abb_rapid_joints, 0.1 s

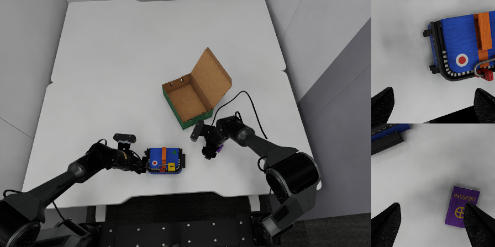R joints 25 102 -58 10 42 -47, 297 -137 80, 7 19 -98, 90 -43 -2, 62. L joints -33 83 -44 -6 40 -16, 229 139 109, 15 -21 -96, -25 -95 17, 84. Camera -21 -36 939, 44 -2 -90, -5 -100 -1
T_ROB_R: MoveAbsJ [25.0,101.7,-58.3,10.3,42.5,-47.3], vmax, fine, tool0;
T_ROB_R: g_MoveTo 62.1;
T_ROB_L: MoveAbsJ [-32.6,83.2,-43.9,-5.6,39.8,-15.6], vmax, fine, tool0;
T_ROB_L: g_MoveTo 84.0;

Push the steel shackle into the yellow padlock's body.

T_ROB_R: MoveAbsJ [17.8,99.8,-53.9,12.7,37.9,-50.3], vmax, fine, tool0;
T_ROB_R: g_MoveTo 62.3;
T_ROB_L: MoveAbsJ [-42.8,91.1,-52.8,4.1,45.0,-36.4], vmax, fine, tool0;
T_ROB_L: g_MoveTo 83.7;
